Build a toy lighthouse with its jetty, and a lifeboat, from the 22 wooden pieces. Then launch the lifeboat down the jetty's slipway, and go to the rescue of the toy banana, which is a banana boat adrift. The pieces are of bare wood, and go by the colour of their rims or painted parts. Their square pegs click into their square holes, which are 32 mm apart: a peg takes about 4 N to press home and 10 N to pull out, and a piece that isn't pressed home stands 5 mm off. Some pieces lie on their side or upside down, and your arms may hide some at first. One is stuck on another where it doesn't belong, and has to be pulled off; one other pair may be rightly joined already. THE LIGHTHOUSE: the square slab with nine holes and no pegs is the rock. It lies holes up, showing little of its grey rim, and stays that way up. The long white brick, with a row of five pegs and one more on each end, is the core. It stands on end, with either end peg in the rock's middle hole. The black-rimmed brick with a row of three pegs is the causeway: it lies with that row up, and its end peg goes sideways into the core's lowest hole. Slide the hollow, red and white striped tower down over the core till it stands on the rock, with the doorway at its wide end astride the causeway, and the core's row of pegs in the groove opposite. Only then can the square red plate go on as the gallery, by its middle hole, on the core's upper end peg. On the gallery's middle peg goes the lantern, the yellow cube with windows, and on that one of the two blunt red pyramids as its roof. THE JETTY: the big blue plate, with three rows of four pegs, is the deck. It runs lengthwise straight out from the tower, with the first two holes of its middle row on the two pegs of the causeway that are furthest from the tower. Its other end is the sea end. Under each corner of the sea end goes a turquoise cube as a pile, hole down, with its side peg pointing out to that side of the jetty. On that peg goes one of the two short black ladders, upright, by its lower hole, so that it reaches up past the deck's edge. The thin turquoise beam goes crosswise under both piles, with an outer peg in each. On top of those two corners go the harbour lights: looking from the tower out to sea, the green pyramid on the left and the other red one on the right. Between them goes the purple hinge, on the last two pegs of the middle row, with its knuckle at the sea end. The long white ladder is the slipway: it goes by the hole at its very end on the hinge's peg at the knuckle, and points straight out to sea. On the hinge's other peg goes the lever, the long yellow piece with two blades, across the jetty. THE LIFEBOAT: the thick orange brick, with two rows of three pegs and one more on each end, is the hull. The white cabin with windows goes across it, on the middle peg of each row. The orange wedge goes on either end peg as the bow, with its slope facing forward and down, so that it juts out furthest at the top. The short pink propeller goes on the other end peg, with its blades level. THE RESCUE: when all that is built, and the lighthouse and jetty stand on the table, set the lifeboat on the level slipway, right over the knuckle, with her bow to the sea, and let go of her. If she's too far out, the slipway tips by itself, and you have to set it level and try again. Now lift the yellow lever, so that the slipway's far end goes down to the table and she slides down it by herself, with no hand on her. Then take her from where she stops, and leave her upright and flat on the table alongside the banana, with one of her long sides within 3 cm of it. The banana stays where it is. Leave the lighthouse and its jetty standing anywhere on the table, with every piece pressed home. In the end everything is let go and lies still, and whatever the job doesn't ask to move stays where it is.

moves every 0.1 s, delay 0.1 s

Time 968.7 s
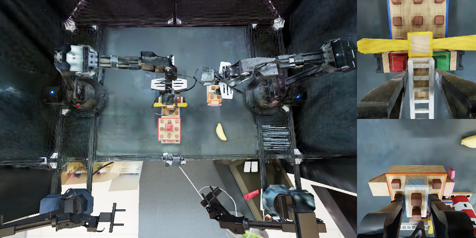C579 R538717333474596499500499400031 L485736330498598479400498500031

R493493499499500504490 L495506501
R493494499499500503490 L496506502
R493494499499500503490 L496505502
R493494499499500503490 L497504502
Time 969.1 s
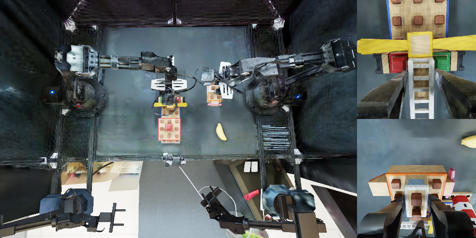C579 R539717333474596499500499400031 L485737330498598479400498500031

R493493499499500504490 L496504501
R492493499499500504490 L497504501
R493494499499500504490 L497504502
R493494499499499503490 L496504501
R492493499499500504490 L496503501
R493493499499500504490 L496504501
R493494499499500503490 L496504502
R492493499499500504490 L497503502
R493493499499500504490 L496503501
R492494499499500504490 L496504501
R493494499499500503490 L496503500
R493493499499500504490 L497503502
R493493499499500504490 L496504501
R493493499499500504490 L496508501
R493494499499500503490 L496512502501500502490
R492493499499500504490 L495513502501501503490
R493494499499500503490 L495512502501500503490
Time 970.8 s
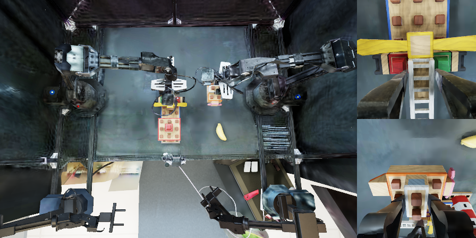C579 R539717333474596499500499400031 L485737330499598478400499500031

R492493499499500504490 L494514502501500504490
R493493499499500504490 L494515502501501504490
R493494499499500503490 L493517502501500506490
R493493499499500504490 L494514503501499506490
R493493499499500504490 L494513502502500505490
R493493500499500503490 L494514501503500504490
R493494499499500503490 L494515503502500503490
R493493499499500504490 L494514505501500502490
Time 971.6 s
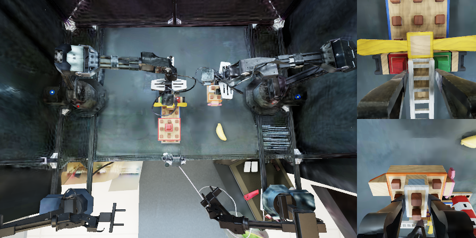C579 R539717333474597499500499400031 L485737330499598479400499500031

R492494498499500504490 L493514506500500504490
R492493499499500504490 L493514505499500505490
R493493499499500504490 L493515503500500506490
R492492499499500504490 L494515501502500505490
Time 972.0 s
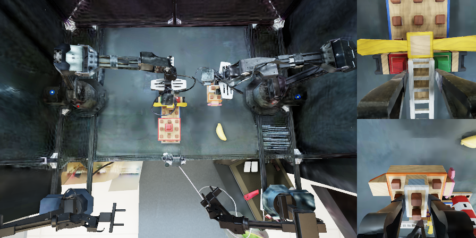C579 R539717333474596499500499400031 L485738330499597478400499500031

R493493499499500504490 L497508501502500503490
R493494499499500503490 L499502499501500501490
R493493499499500504490 L499502500
R493493499499500504490 L499504500
R493493499499500504490 L499504500
R493493499499500504490 L499503500
R493493499499500504490 L498504500
R493494499499500503490 L498505500
R493493499499500504490 L498504500
R493493499499500504490 L498503500
R493493499499500504490 L499504500
R492493499499500504490 L498503501
R493493499499500504490 L498504500
R493493499499500503490 L498503501
R493494499499500503490 L498503501
R493494499499500504490 L498504500
R493494499499500503490 L499504500
R493493499499500504490 L498504500
R493493499499500504490 L498504501501500502519
R492492499499500504490 L498504500501500502519
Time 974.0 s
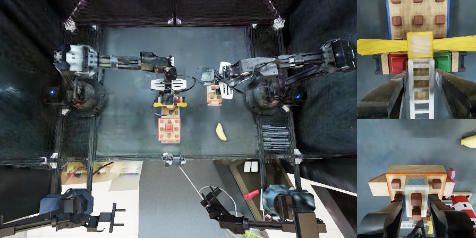C579 R539717333474596499500499400031 L485738330499598478400499500035

R493493499499500504490 L498503501501500502513
R493494499499500504490
R493493500499500503490
R493493499499500504490
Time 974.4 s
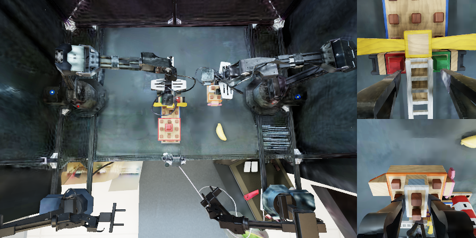C579 R539717333474596499500499400031 L484739331497598479400497500048

R492493499499500504490
R492493499499500504490 L501499498
R492493500499500504490
R493494499499500503490 L502498498
R493493499499500504490 L501498501
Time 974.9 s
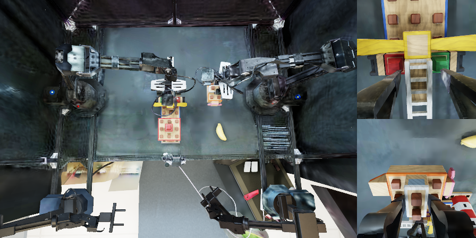C579 R538717333474596499500499400031 L484739330497598479400497500048

R493493499499500504490 L502490503500499498500
R493494499499500503490 L501483506500499497500
R493493499499500503490 L502477506500499497500
R493493499499500504490 L504472508500499496500
R493494500499500504490 L504471509500499496500
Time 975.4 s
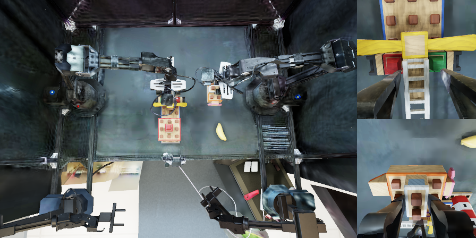C579 R539717333474596499500499400031 L484736330496598479400496500048

R492493500499500504490 L503473511500499497500
R493493499499500504490 L503465509499498496500
R493493498499500504490 L502460510498498495500
R493493499499500504490 L493470498494492494500
